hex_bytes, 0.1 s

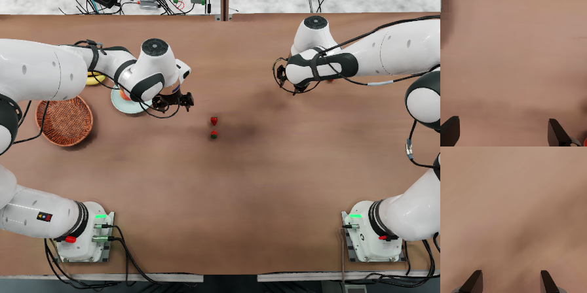R 281 965 615, 1 100 -3, 79 -2 -62, 60. L -182 917 490, 0 100 0, 100 0 8, 89. Camera 1024, -1 94 35, 100 1 0

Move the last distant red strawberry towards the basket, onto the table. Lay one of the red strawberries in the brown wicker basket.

8A184B8008008028625577B0884800800800800010
